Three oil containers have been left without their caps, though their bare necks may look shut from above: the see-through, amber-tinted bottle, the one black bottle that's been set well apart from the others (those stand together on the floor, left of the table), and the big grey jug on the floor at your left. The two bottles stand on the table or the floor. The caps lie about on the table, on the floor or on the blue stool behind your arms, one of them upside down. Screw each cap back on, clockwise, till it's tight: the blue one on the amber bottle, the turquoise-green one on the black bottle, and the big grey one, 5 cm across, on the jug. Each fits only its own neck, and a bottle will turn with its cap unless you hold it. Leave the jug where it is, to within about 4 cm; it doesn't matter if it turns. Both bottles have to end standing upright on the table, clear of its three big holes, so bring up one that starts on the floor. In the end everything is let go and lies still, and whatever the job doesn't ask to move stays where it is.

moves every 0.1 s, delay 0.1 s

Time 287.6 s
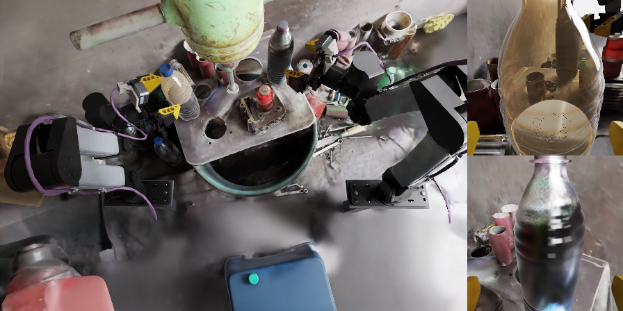C573 R526666368422508561562500579092 L439668346584505554554506416092

L487484477490503495500
L489479476488502493500
L495475474484502491493
L499473474481502489493
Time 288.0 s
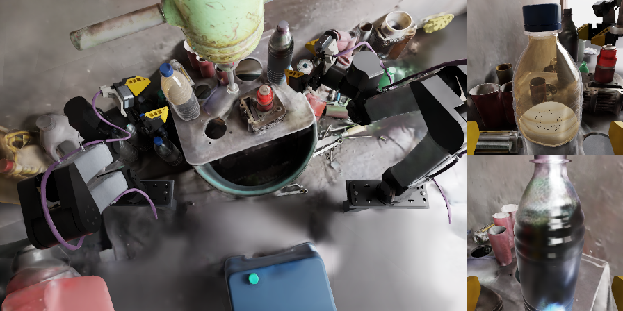C573 R526666368422508561562500579092 L433660341583503556556506417091

L506476472476502487493
L511479471473502486500
L519484470470503487494
L524488470468504489495
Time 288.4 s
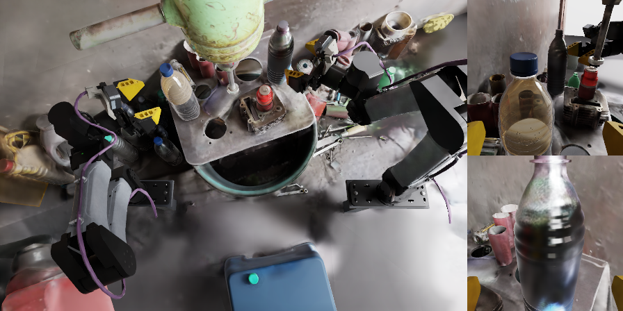C573 R526666368422508561562500579092 L435648333583501556556496417082

L530497470465505492494
L530504472464503495500
L530512474464502501494
L527517476465501505500
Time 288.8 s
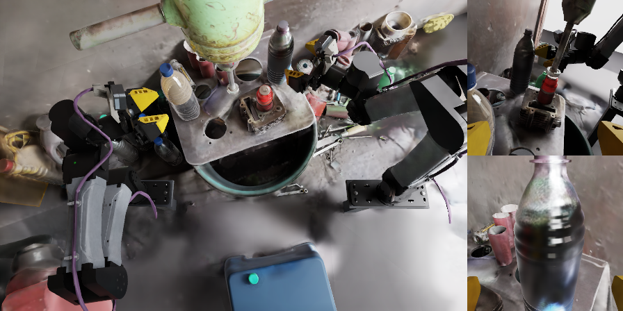C573 R526666368422508561562500579092 L446643322590507544544472415075

L524522479468500511495
L521526481471499514500
L520530483473499518495
L519531484476498520500
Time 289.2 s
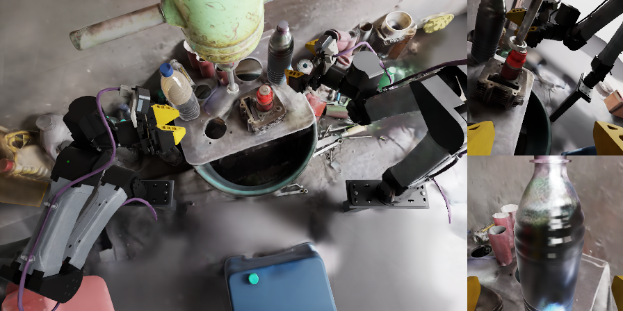C573 R526666368422508561562500579092 L457647313593524529537451421068

L518531484480498522495
L518530483483498523500
L509521492489496517500
L509519491491495516500
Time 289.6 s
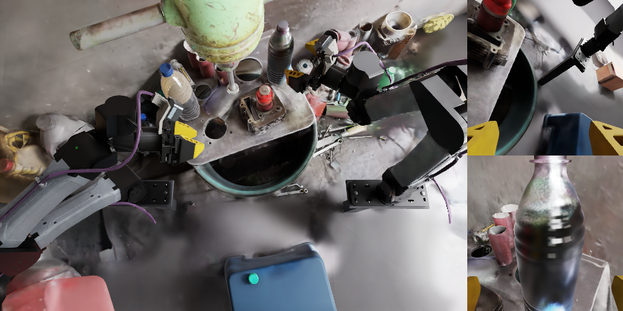C573 R526666368422508561562500579092 L466657305587547512542441430063

L512518488492496516500
L513513485494498513500
L513515484494497514493
L513517484494495514493
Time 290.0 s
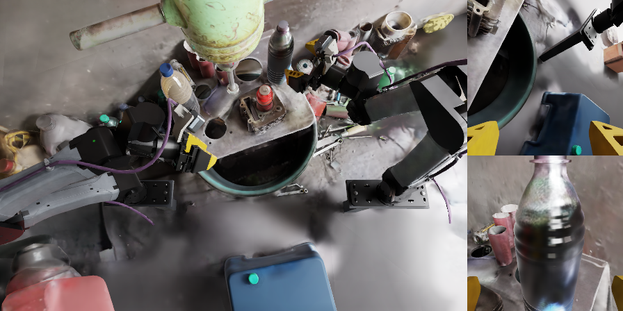C573 R526666368422508561562500579092 L471663299580560505548441435063

L515514482495497513500
L516516480495496514500
L516515480496494514500
L518514476496494513500
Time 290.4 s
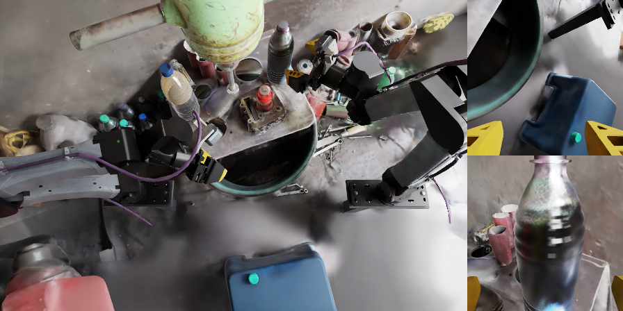C573 R526666368422508561562500579092 L476672291566575497559446440056

R499500502 L518513475497493513500
R498501505501501501500 L517515475497493513500
R497502507 L517515473498493513500
R497503506 L512509483499493508500
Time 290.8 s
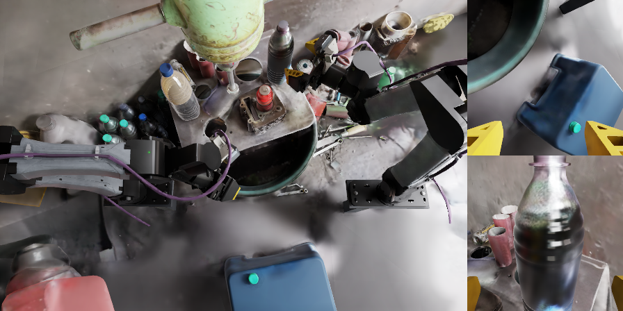C573 R526666369422508561562499579092 L481679282554584493567452444056

R496507508 L510509481500493508500
R494509509501502500500 L510510477501493509500
R492511510 L513514469501494511500
R493509507 L508511476502494510500
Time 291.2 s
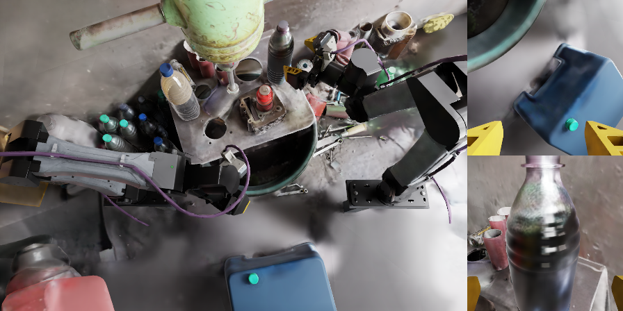C573 R525666371422507562562499578092 L486685272543590492575459448056

R492508507 L505512478503493510500
R491508508 L504513476503492511500
R489511509 L503518469504493513500
R490511506 L498516478504494512500
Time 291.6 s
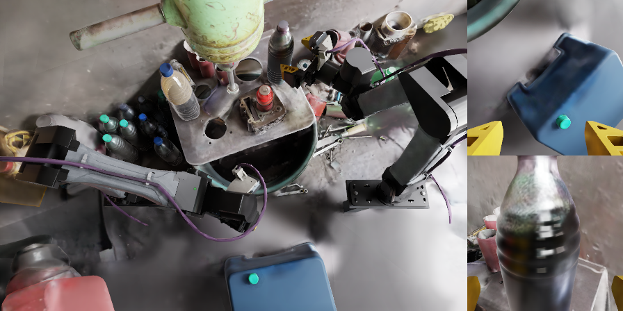C573 R523668373422507563563499578092 L491689261536593491580465452056

R491510506499500500500 L495517480505493513500
R491509506 L496516478505493513500
R490510507 L497520471506493514500
R491514505 L493517478506494513500
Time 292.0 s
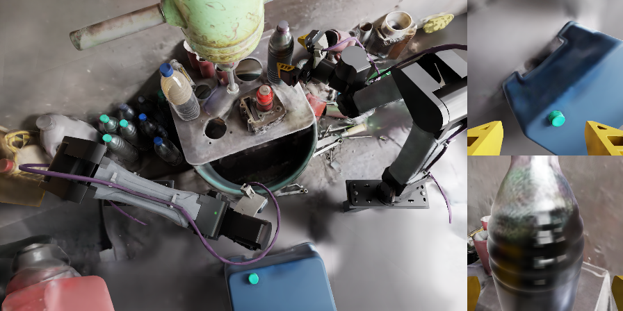C573 R521669376422507563563498578092 L495695251528596492585472456056

R491514504 L491518480506493513500
R491512505 L490518480507492513500
R489511506498501500500 L492522474507492514500
R491510505 L488519480507494513500
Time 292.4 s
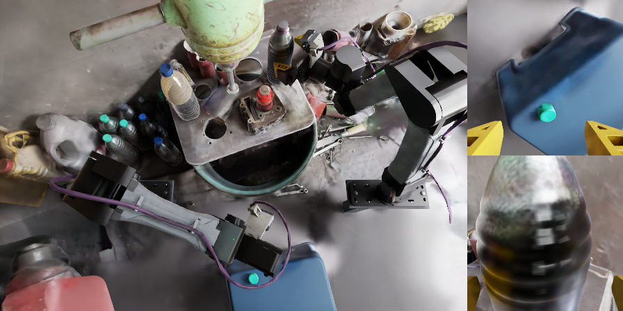C573 R519670377422507563563499578092 L497700240520598492589478461056

R491511504 L486520482507493513500
R492514504 L485520482507491514500
R491516505497500499500 L487522478507491514500
R491516504496500499500 L484521481507493514500
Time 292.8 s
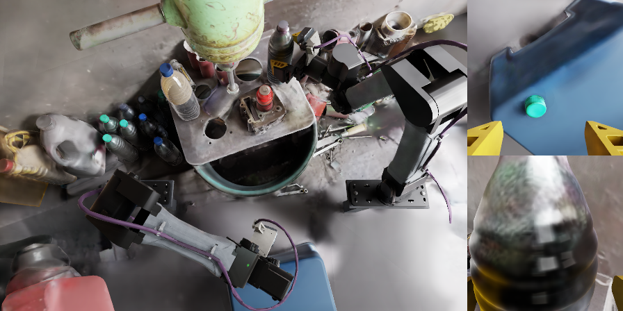C573 R517669378422506563563498578092 L499705232515599493593484466056

R492515503496500499500 L480519487507494514500
R493516501496499499500 L480515493506494513500
R493518501496499499500 L480514495506495512500
R493519501495499499500 L479513496506496512500
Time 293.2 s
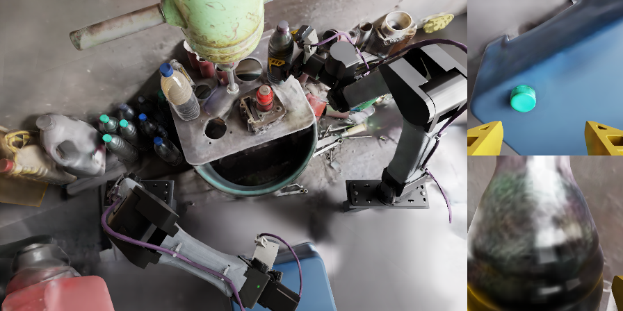C573 R516669380422505563563497578092 L501710223510599495596489473056

R493518500496499499500 L479512497506497512500
R493516499496499499500 L479511499506498511500
R493517499496499499500 L479510500506499511500
R494516499496499499500 L479511501507499511500
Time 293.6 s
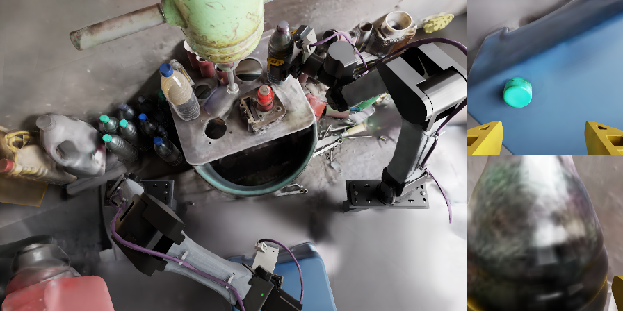C573 R515669380422505562562497578092 L501712220507600495597492477056

R494517500496499499500 L479511500507499511500
R494517500496500499500 L479510502507499510500
R494517499496499499500 L478508505506500510500
R495517498496500499500 L479506507506501510500
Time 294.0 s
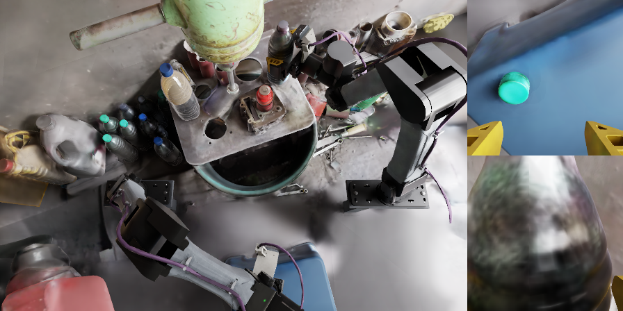C573 R514669381422505562562497578092 L501714218506600495597493479056

R496516499496500499500 L480506508506501509500
R496516499496500499500 L480506508507501509500
R496516499496500499500 L480506509507501509500
R497513499496500499500 L481505508506501508500
